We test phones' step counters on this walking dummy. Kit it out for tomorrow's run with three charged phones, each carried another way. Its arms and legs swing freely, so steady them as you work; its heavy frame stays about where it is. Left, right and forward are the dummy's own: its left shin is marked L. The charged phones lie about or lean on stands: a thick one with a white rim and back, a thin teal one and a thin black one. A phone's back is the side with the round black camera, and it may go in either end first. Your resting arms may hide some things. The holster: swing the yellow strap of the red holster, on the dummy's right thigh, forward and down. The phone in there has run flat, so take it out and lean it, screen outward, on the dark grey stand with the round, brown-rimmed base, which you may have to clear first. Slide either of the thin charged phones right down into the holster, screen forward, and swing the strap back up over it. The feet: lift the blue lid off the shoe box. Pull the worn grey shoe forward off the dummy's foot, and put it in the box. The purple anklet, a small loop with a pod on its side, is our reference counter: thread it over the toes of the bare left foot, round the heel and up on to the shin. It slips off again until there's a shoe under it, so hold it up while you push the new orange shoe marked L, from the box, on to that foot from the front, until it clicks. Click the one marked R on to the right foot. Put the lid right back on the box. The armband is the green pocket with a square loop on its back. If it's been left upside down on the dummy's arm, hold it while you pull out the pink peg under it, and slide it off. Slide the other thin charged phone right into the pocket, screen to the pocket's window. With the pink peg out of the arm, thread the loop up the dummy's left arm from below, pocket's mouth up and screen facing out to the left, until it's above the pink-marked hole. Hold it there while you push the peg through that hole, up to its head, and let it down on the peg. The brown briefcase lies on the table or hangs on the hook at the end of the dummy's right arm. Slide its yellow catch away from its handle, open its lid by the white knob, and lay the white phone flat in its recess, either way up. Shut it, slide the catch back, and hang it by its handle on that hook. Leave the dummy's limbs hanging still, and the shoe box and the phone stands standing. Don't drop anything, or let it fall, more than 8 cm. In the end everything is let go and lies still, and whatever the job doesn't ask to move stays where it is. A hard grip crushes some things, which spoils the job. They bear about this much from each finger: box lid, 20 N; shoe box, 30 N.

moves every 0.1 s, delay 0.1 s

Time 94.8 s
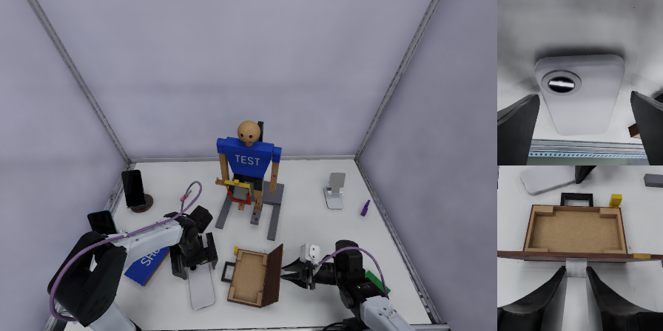C545 R519680315404523518517497598020 L453702323502600500595498531090

R500502499 L498505496
R500502499 L499502499
R500502499
R500502499
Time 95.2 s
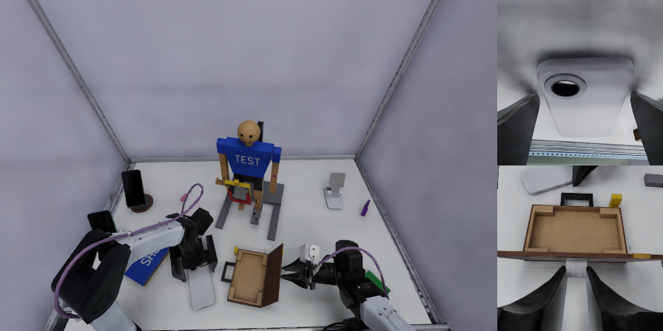C545 R519680315404523518517497598020 L453703321500600498595500531090

R500502499 L500499500500499500460
R500502499 L500499500500499500460
R500502499 L500499500500499500460
R500503499 L500499500500500500460
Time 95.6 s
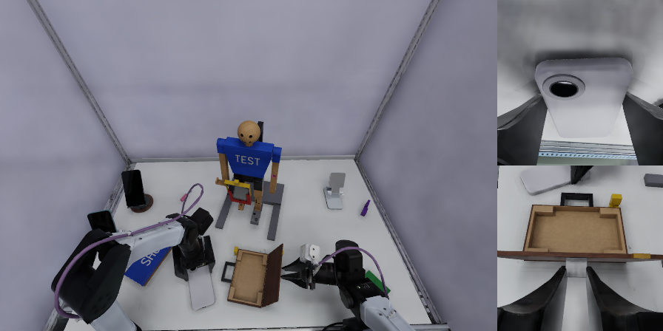C545 R519680315404523518517497598020 L453703322500600498595500531073

R500502499 L500499500500500500460
R500502499 L500499500500500500460
R500502499
R500502499
R500503499
R500502499
R500502499
R500502499
R500502499
R500502499
R500502499
R500502499
R500502499
R500502499
R500502499
R500502499 L500487500
R500502499 L500475500
R500502499 L509463502500502499490
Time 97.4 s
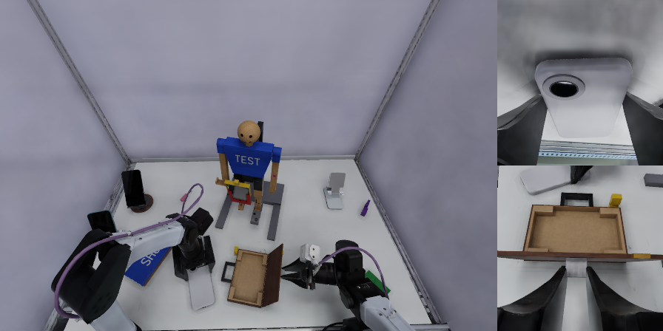C545 R519680315404523518517497598020 L452703321500600498595501531073

R500502499 L519455503501505497490
R500502499 L532456504501508495490
R500502499 L538462500499511494490
R500502499 L537470497497511495490
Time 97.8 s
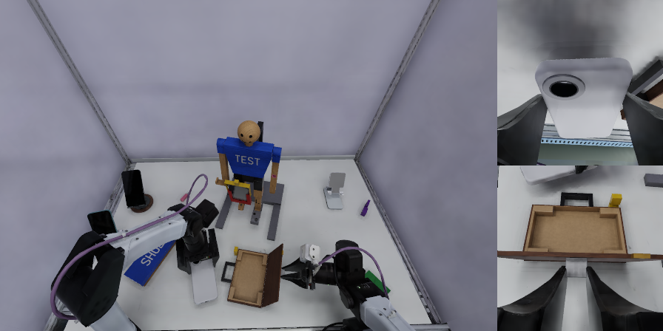C545 R519680315404523518517497598020 L458693324500600500597500526073

R500502499 L538475496495512496490
R500502499 L540479494493513496490
R500502499 L540479494493513495490
R500502499 L543481495494514494490
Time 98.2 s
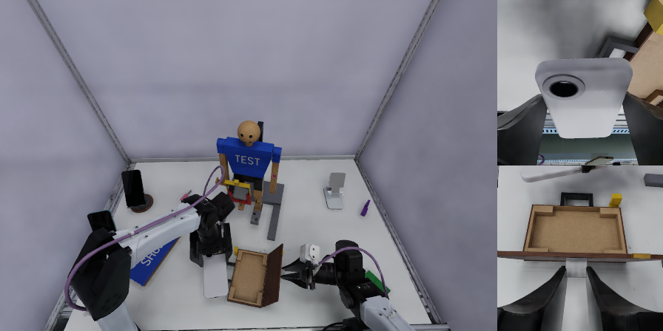C545 R519680315404523518517497598020 L470685325502600500599498514073

R500502499 L545484495494515494490
R500502499 L543488495494515494490
R500502499 L540501494493514494490
R500502499 L534509494494512494490
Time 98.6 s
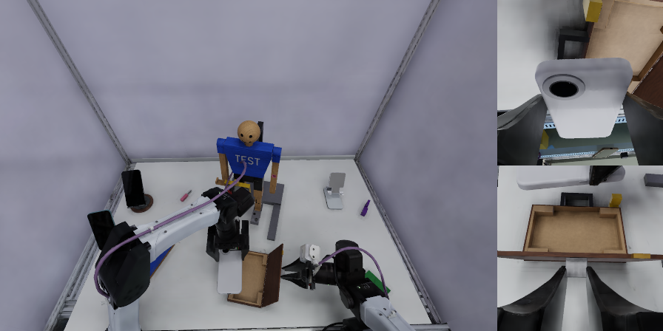C545 R519680315404523518517497598020 L483682327505600498600495501073

R500502499 L529514495494511495490
R500502499 L527513496495510495490
R500502499 L522505498497507494490
R500502499 L521503499498506493490
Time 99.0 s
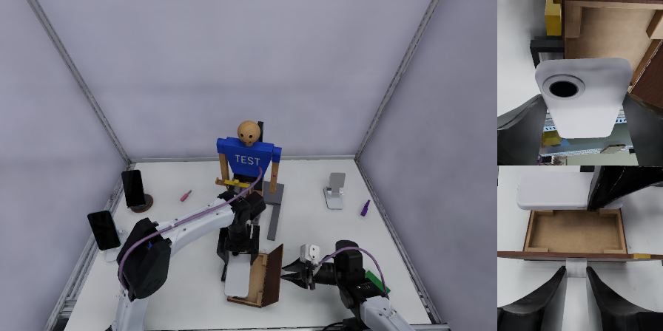C545 R519680315404523518517497598020 L489687326504600493600496492073

L520502500498505493490
L521503501498505493490
L521504501498505493490
L520504500498505493490
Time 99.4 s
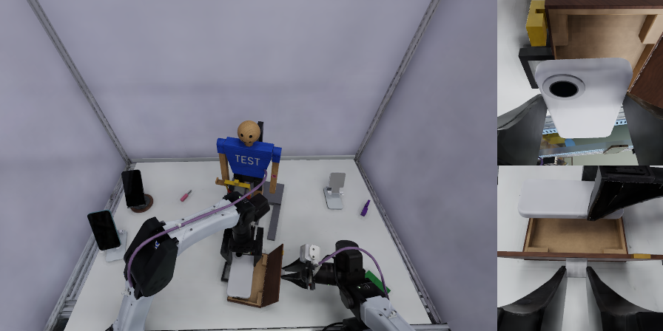C545 R519680315404523518518497598020 L491690326504600492599495489073

L519502501498504492490
L520502501499504492490
L520501501499504492490
L518499500499504493490
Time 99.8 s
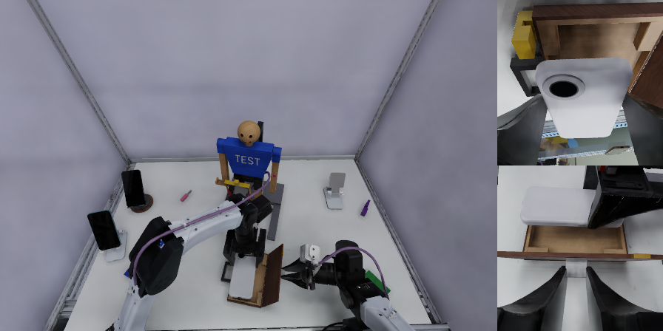C545 R519680315404523518518497598020 L493692326505600491599494487073

L516498500498503493490
L514496500498503493490
L513496500498502494490
L512496500498502494490
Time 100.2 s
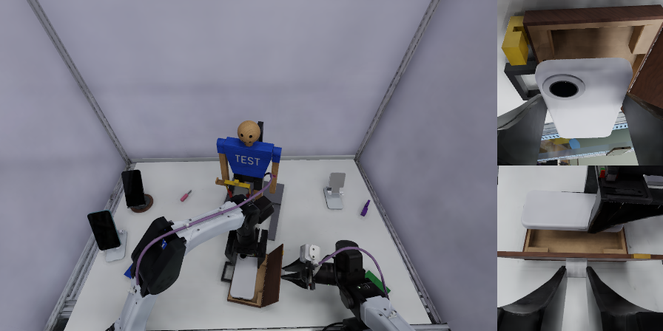C545 R519680315404523518518497598020 L494693326505599491599494486073

L512496500498502494490
L510496499499502495490
L507497500499501496490
L504499500
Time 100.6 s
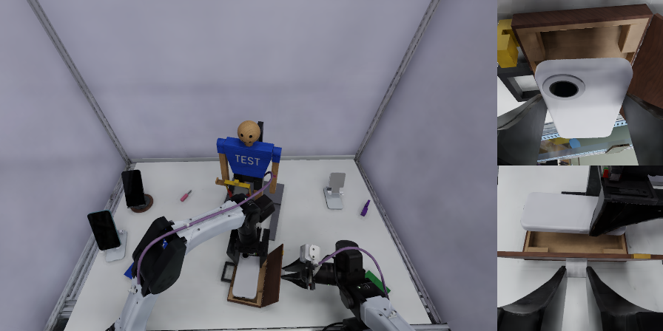C545 R519680315404523518518497598020 L496692326509599490598490484073

L502500500
hold
hold
hold
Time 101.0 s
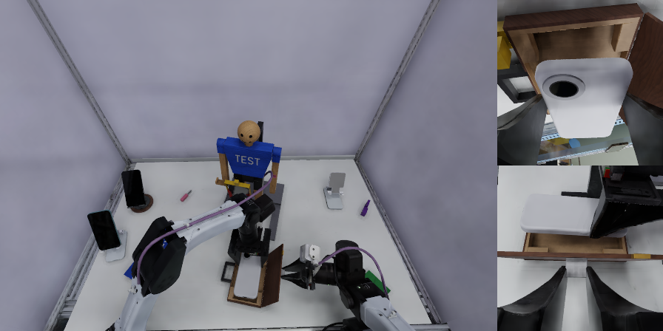C545 R519680315404523518518497598020 L498692326511599490598488484073

hold
L499507500
L500513500
L500518500
L498523499500500501490
L496522497
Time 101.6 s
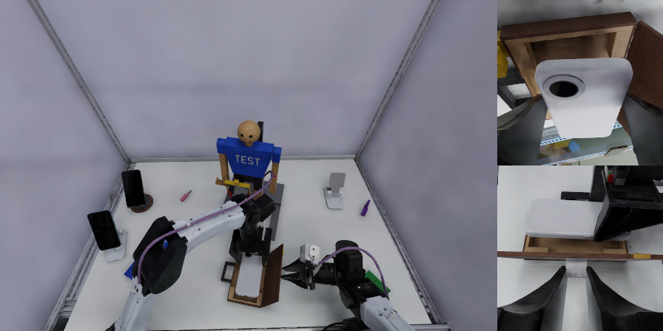C545 R519680315404523518518497598020 L499693327512599491598486484073

L495519498
L495513501
L495510502500500502490
L493509502500500503490
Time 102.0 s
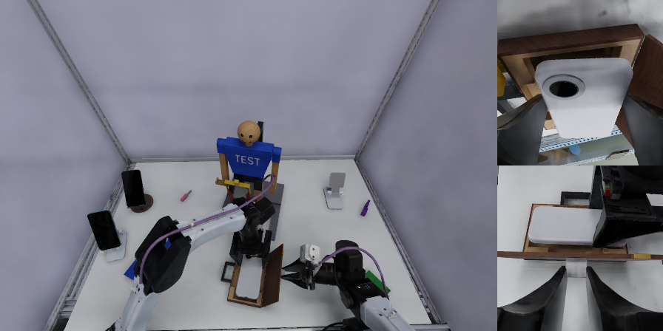C545 R519680315404523518518497598020 L499697327513599491598486484073

L492508502500501504490
L492507502500500503490
L492505503500500503490
L493505502502500504490
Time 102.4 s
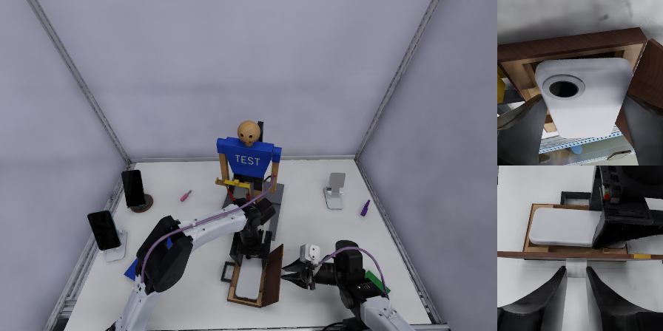C545 R519680315404523518518497598020 L499698327512599491598487483073

L493506502503500506490
L493507502504500507490
L493508502505499508490
L493509502506499509490
L493509502506499510490
L494510502506498510490
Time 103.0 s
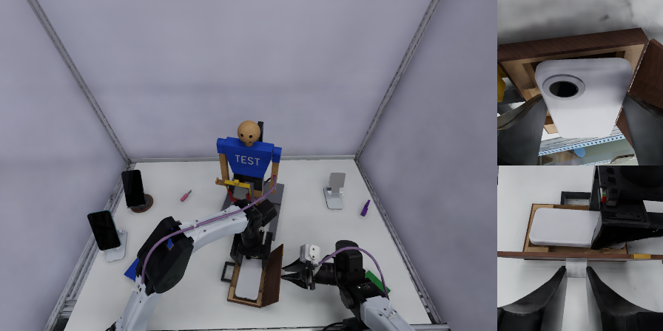C545 R519680315404523518518497598020 L499698327509599494598490481073

L494510503506497509490
L494512502505497508490
L494514501503497506490
L494513501502497505490
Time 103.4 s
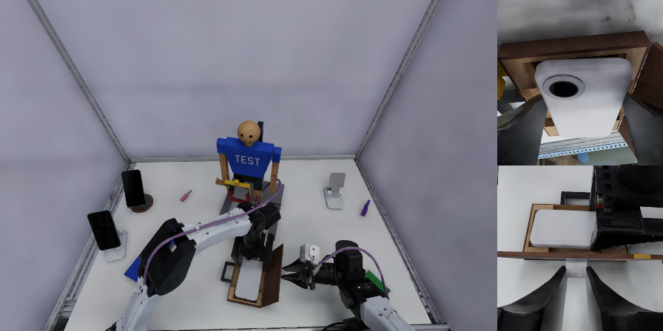C545 R519680315404523518518497598020 L499699327504600498598495480073

L494513501501497505490
L494512501501497505490
L494512501501497505490
L494512501501497504514
L494512501501497504513
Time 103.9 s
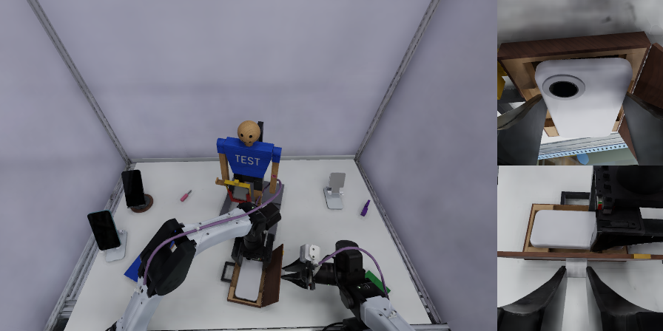C545 R519680315404523518518497598020 L499699327504600498598496480073

L494512501501498504512
L494509500501499504500
L496503500
L498498501
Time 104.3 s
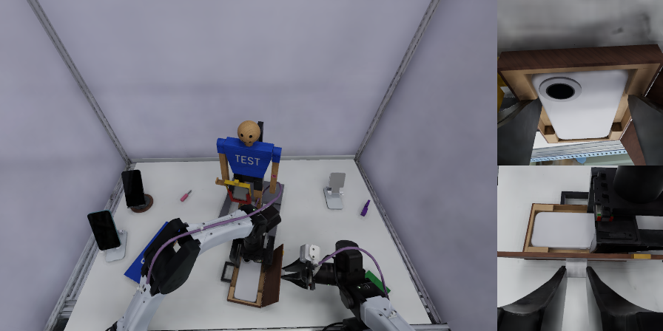C545 R519681315404523518518497598020 L498703327501600498598499482085

L498497501
L498497501
L498497501
L498497501
L498498501
L498498501
L499498500
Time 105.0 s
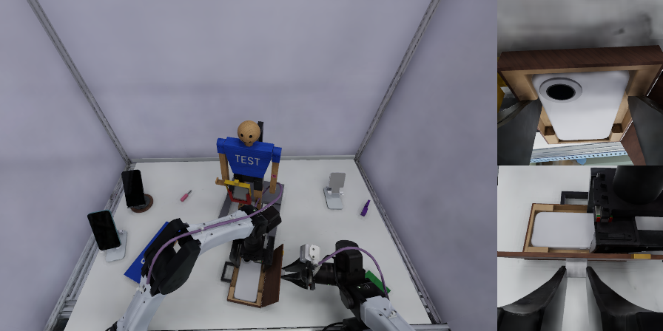C545 R519681315404523518518497598020 L498703327500600498598499483085

L499498500
L499498500
L500498500
L500498500
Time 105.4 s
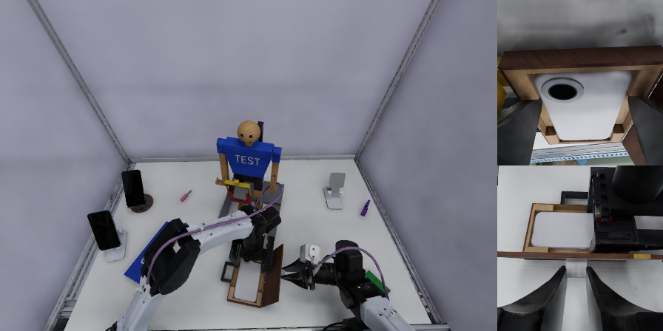C545 R519681315404523518518497598020 L497703327500600499598500483085

L501498500
L501498500
L501498500
L500481500
L499465500
L493459499498493498460
L489457499497486495460
L482467497495479494468
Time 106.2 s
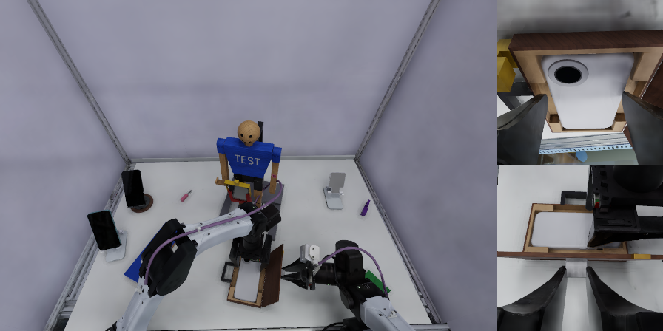C545 R519681315404523518518497598020 L496698326499600499599501483060

L475481496492473494494
L474494494489471494500
L479499494488471494500
L489497499490471491500
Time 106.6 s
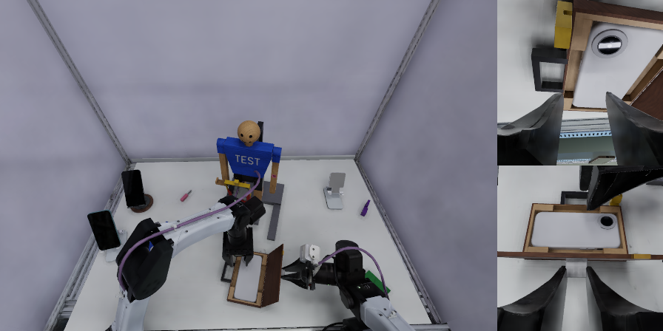C545 R519681315404523518518497598020 L486692326501600495600499505041

L496494504492471490500
L500493507492470489500
L501493509492470489500
L503494511491470489500
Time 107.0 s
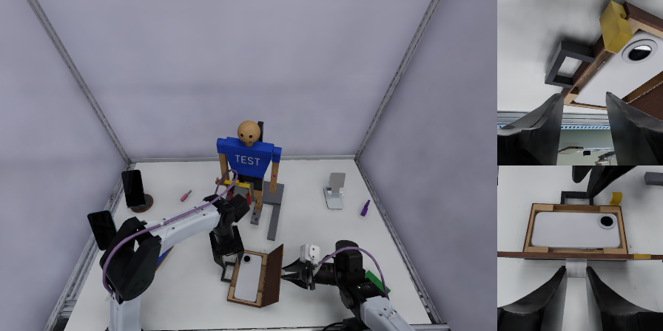C545 R519681315404523518518497598020 L481692326508599490595496532041

L504494512491470490500
L506493514492470489500
L506493513492470490500
L505492513491470489500
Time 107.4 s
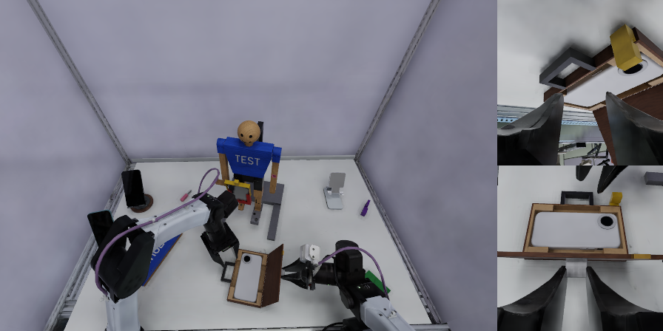C545 R519681315404523518518497598020 L479692329516598487583494556041

L506491515491470489500
L505492516491470489500
L505492516491470489500
L505491515491470489500
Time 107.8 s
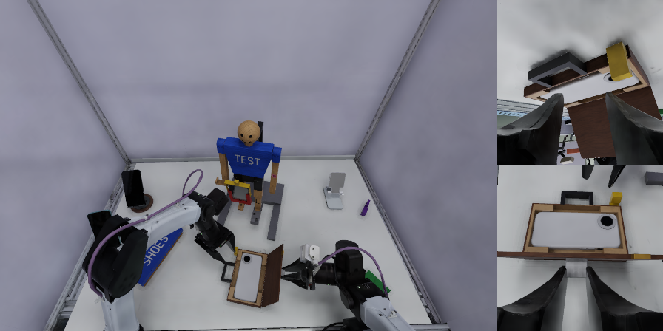C545 R519681315404523518518497598020 L477691333524596487564494576041

L506491515492471489500
L507491513494478491500
L507491512494480491500
L507491512494481491500
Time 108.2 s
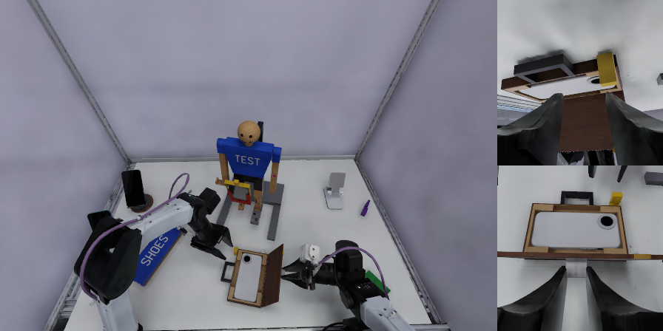C545 R519681315404523518518497598020 L476691337531594489544496590041

L505492512493480491500
L503492512493479491500
L504492513494479491500
L505492510495484491500
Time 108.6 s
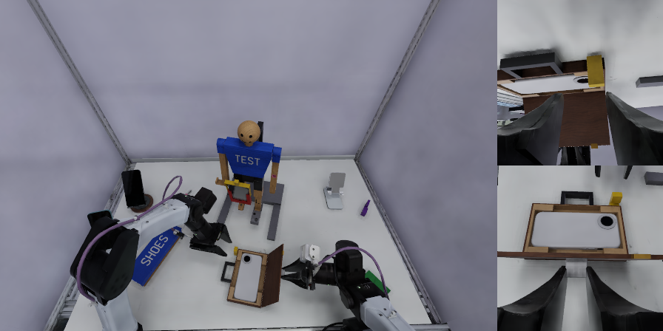C545 R519681315404523518518497598020 L476691339535593491528498596041

L506492508496490492500
L507492506497494493500
L507493505498496494500
L507493504498496494500
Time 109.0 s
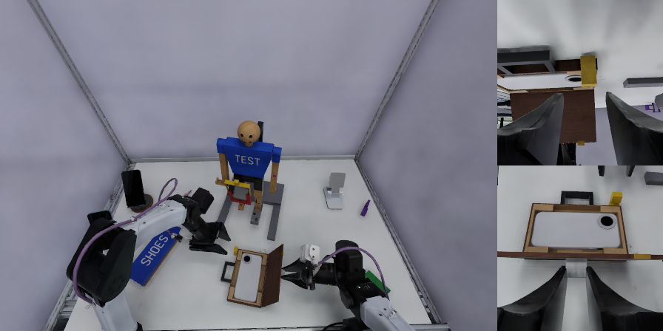C545 R519681315404523518518497598020 L475690341538592493520499598041

L506493504498497494500
L505494503498498495500
L504495503499499496500
L503497502
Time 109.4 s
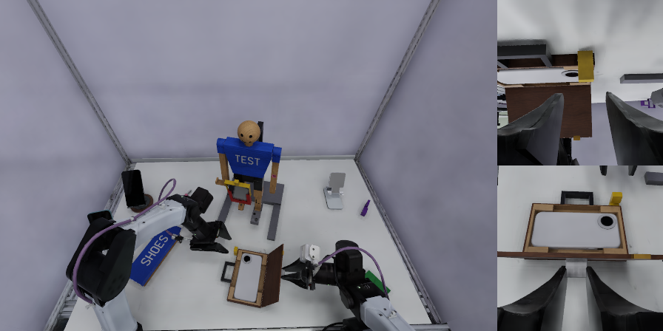C545 R519681315404523518518497598020 L476689341541591493518500598041

L502498502
L501499502
hold
hold
